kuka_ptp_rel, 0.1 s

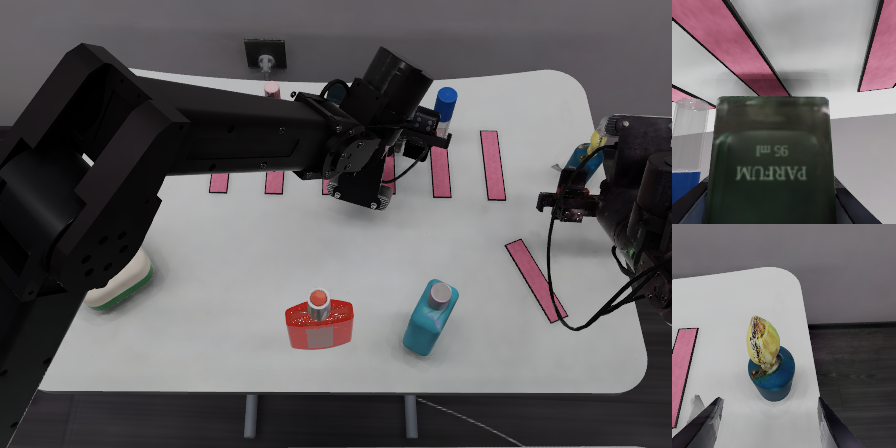R joints -1 105 21 50 2 1, 374 -322 72, 82 -6 -57, -7 -100 0, 59. L joints -44 138 94 0 -20 164, 469 -74 67, 69 -22 -69, 32 95 1, 62. Camera -5 -5 691, 45 -1 -89, 0 -100 1

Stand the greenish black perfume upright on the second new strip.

R: GRIP(59.5)
L: PTP_REL {A1 0.07, A2 0.29, A3 -0.24, A4 0.52, A5 0.11, A6 -0.06}
L: GRIP(50.9)
